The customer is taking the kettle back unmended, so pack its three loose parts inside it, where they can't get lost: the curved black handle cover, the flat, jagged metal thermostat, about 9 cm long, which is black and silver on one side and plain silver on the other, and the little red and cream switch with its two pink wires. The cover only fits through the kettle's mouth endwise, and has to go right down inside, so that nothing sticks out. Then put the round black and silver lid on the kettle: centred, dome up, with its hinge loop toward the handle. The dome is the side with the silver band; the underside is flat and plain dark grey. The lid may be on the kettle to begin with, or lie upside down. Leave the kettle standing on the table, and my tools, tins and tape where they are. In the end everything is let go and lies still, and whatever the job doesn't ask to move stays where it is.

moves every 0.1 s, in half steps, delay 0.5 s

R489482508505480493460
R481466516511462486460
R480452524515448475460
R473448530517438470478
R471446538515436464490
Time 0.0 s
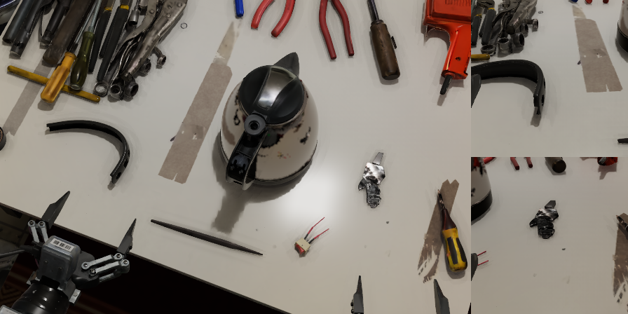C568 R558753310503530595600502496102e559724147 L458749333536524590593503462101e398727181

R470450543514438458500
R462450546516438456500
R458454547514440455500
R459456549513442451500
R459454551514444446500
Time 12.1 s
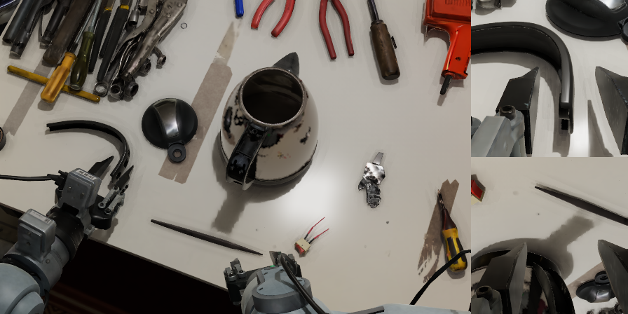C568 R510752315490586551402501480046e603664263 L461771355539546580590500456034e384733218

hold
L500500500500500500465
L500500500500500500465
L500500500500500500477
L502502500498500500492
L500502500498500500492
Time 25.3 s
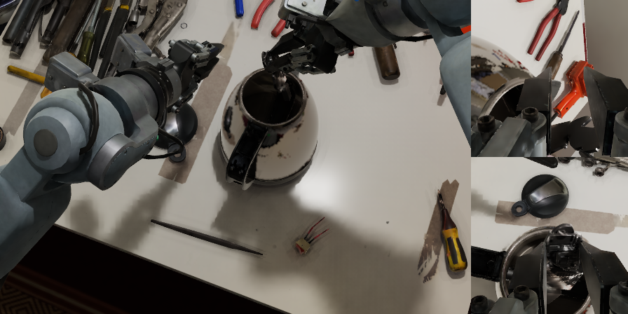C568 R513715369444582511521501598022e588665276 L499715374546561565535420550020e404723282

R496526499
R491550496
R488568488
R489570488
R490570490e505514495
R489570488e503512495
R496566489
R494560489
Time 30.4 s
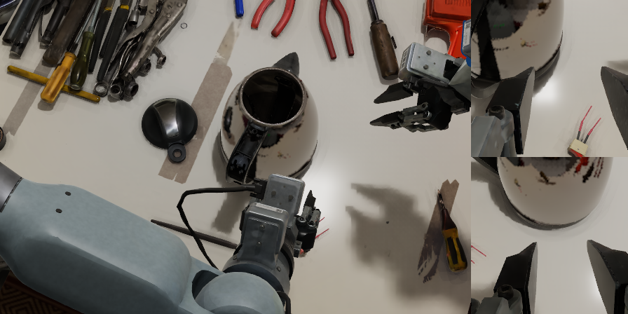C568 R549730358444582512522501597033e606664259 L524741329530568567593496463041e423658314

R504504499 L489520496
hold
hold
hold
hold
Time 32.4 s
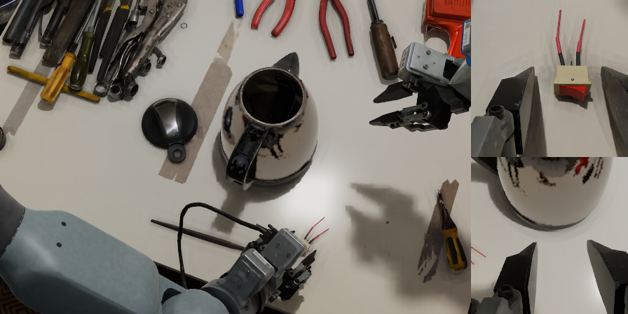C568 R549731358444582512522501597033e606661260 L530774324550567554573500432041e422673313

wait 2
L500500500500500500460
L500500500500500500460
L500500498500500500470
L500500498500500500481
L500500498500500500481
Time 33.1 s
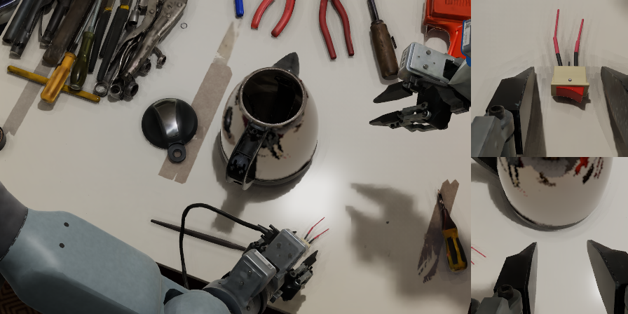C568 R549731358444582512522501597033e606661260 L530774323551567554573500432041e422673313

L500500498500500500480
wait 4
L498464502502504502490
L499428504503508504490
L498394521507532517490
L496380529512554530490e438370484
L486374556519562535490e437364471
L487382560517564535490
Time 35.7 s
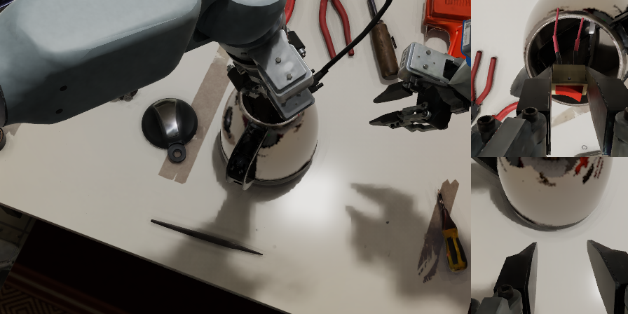C568 R549731358444582512522501597033e606661260 L515717364514598515410519460020e437614300

L506502501
hold
L496498503
L496498503
L496498503
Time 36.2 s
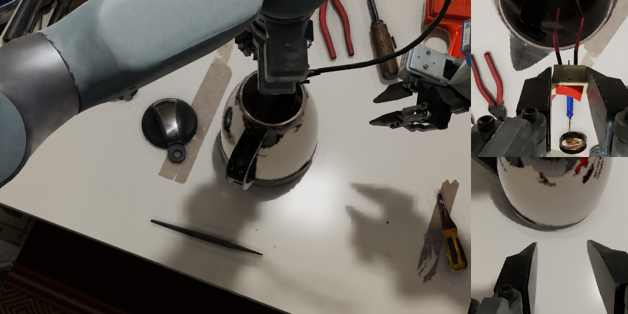C568 R549731358444582512522501597033e606661260 L514718373499598520400499496020e446621304

hold
hold
hold
hold
L502524498
L503550495
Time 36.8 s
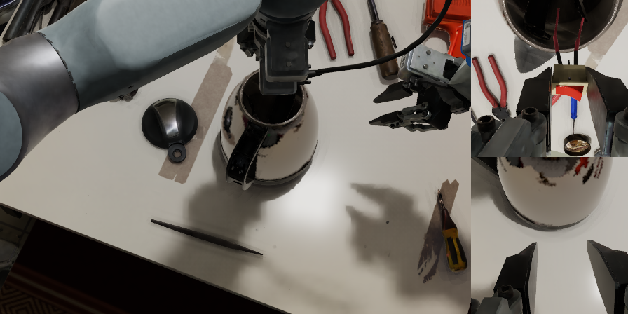C568 R549731358444582512522501597033e606661260 L514718373499598520400500496020e446624305

L502570489e490546522
L502570489e487556525
L507570484
L508566486
L504562489
L502558491e493552518
L504548491e489552516
L508538486
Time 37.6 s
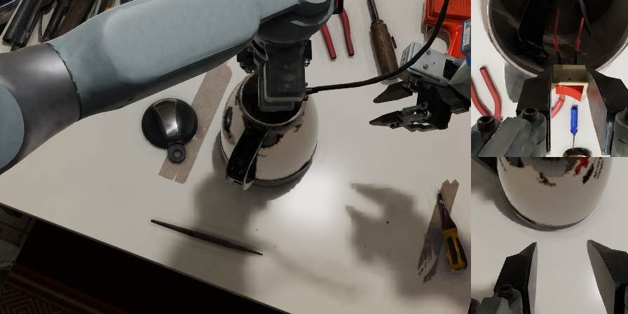C568 R549731358444582512522501597033e606661260 L515732372499598521400500496020e444632309

L505518493
L504506497
hold
hold
L502500500500500500516
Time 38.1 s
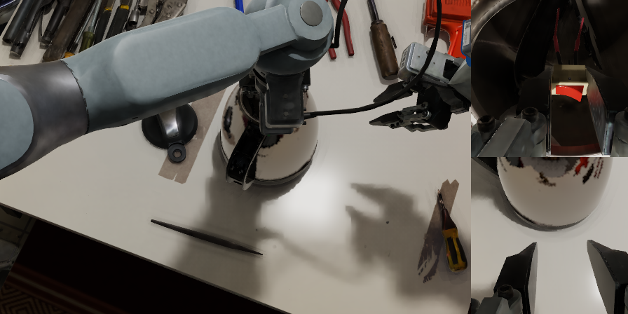C568 R549731358444582512522501597033e606661260 L515744371499598521400500496020e443640312

L502500500500500500516
L502500500500500500514
L502502498500500500505
hold
hold
hold
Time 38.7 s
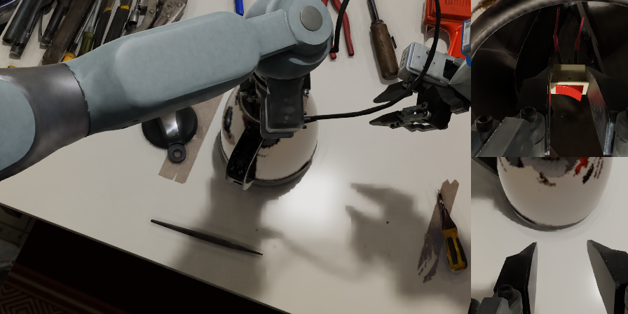C568 R549731358444582512522501597033e606661260 L515745371499598520400500495031e443641312

hold
hold
L499466496
L501430494
L497394494
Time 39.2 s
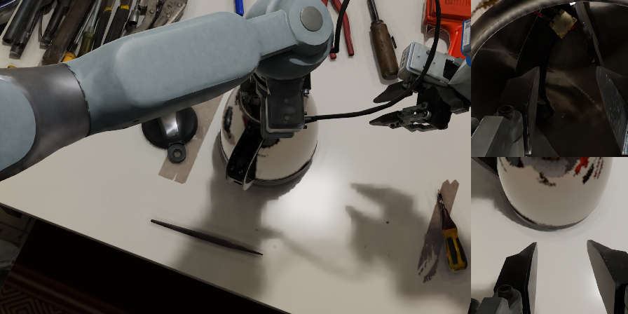C568 R549731358444582512522501597033e606661260 L515745371499598520400500495035e443640312

L490384492502498500500e467456488
L451398481504490499500e434452484
L421416471506484497500
L394488470504486501500
L394552468504488501500
L402606470501490504500
L418620475498492502500e450534504
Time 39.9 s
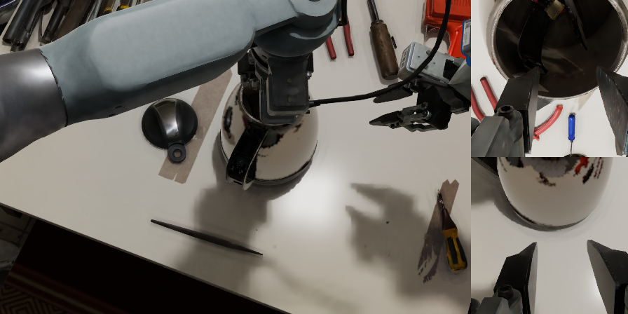C568 R549731358444582512522501597033e606661260 L512723367498598521400500492035e436633309

L437630480498492502500
L442630487500492502500
L463604489498494502500
L470576492
L488536500e489530506
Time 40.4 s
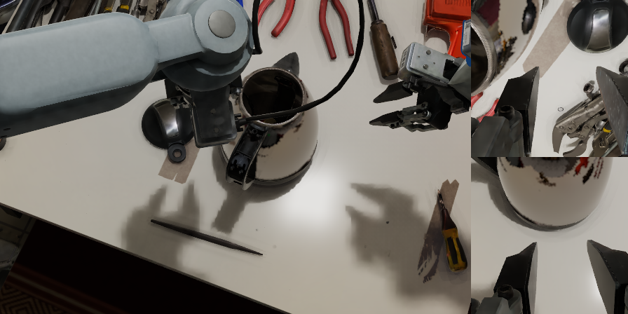C568 R549731358444582512522501597033e606661260 L489735362496597525402501481035e417631307

L492512500e488518502
hold
L499498504
L496498503
L496498503
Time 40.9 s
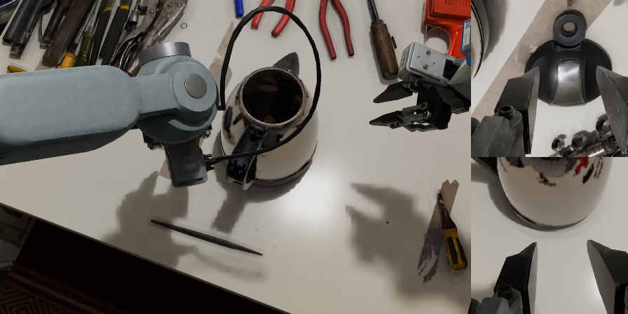C568 R549731358444582512522501597033e606661260 L480757360493597524403499477035e414640310

hold
hold
hold
L496528503502500500514
L495556505502500500514
L492574500498500500510
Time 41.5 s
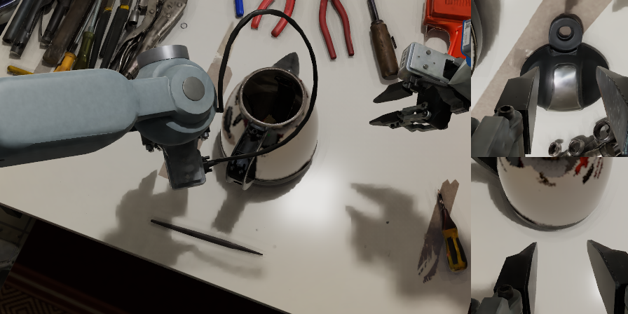C568 R549731358444582512522501597033e606661260 L480757360494597524403499476035e413642310

L496570501
L498552500
L498538498
L502518500
L502508498
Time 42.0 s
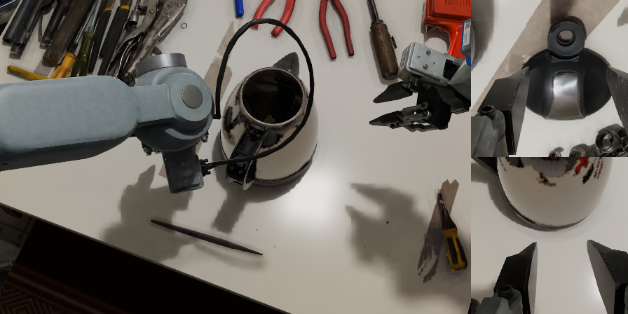C568 R549731358444582512522501597033e606661260 L479766361494597525403500476049e414646311

Le498510500
hold
L502502498
hold
hold
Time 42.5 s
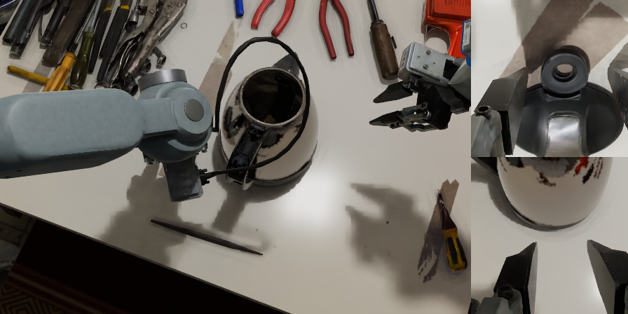C568 R549731358444582512522501597033e606661260 L479773361494597525403500476049e415651312

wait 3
L500502498500500500460
L500502498500500500460
L500498498500500500461
L498496500500500500472
L498498498500500500472
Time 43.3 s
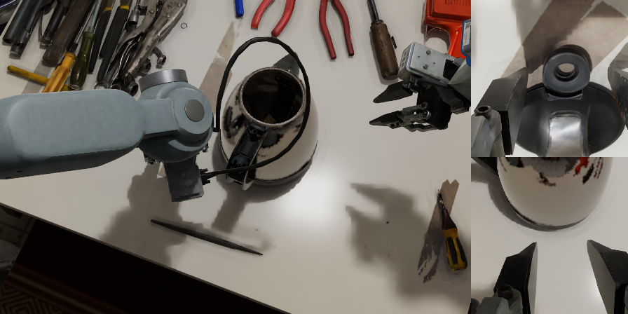C568 R549731358444582512522501597033e606661260 L479773361494597525403500476049e415651312

L498498500500500500472
hold
hold
hold
hold
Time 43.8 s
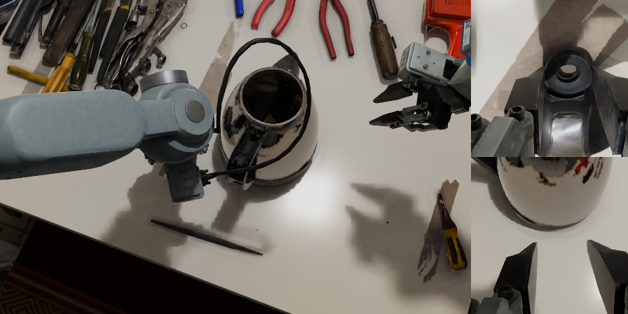C568 R549731358444582512522501597033e606661260 L479773361494597525403500477028e414649312

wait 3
L500466500
L500434500
L511400506502508498490
L518384507504516497490
L526374509505524495490
L534370508505530495490e465460478
L545372510505534495490e478470482
L559376509503538495490
L577400509504546499490
L593422508504552501490
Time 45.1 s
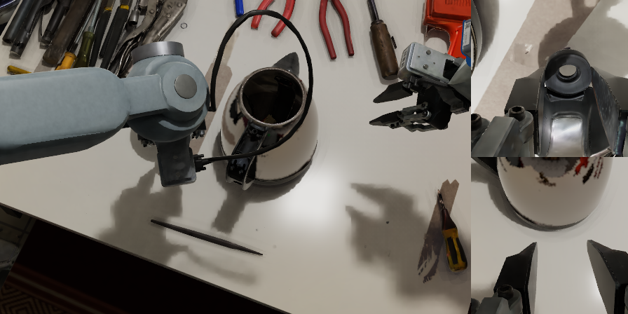C568 R549731358444582512522501597033e606661260 L481750361497597525401501487028e410640308

L581470496500542502490
L560500496501528504490
L532512496498514502490
L516506497e507512507
hold
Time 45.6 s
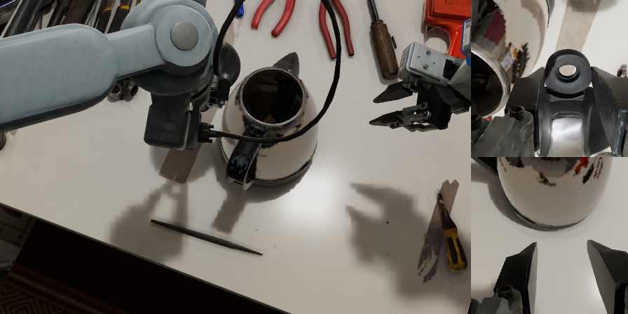C568 R549731358444582512522501597033e606661260 L496724362508596526404501526028e410632306

hold
hold
hold
hold
hold
